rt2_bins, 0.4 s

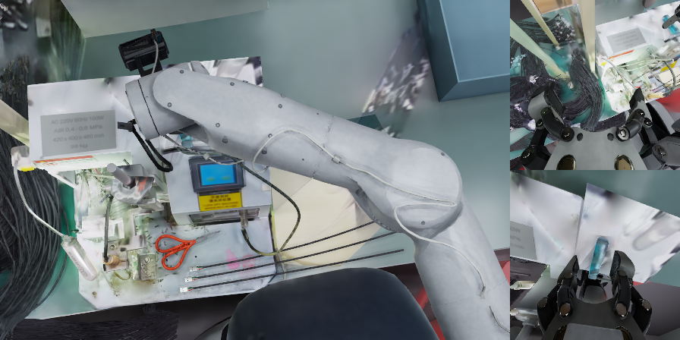R 486 116 285, 21 6 -98, 23 -97 -1, 59. L 354 454 360, 76 -31 -57, -37 -93 1, 121. Camera 186 39 1286, 19 -3 -98, -16 -99 0

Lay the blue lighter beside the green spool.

0 125 131 128 130 129 129 194 128 128 128 128 128 128 0
